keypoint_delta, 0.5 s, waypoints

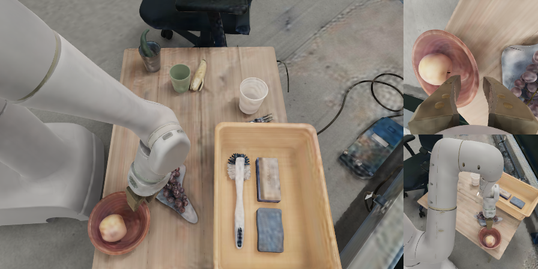R -159 713 162, -30 92 -27, 69 40 60, 50. Camera 784, 1 89 46, 100 -1 0

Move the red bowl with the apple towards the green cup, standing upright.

R499531500527516524471483475
